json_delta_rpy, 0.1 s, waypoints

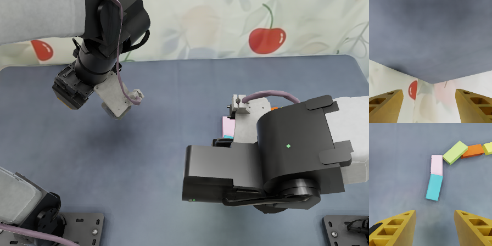R 121 -38 118, 65 0 -76, 0 -100 0, 44. L 264 269 126, 27 47 -84, -86 50 0, 61. Camera -101 58 537, 56 0 -83, 1 -100 1

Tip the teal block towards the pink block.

{"done": true}
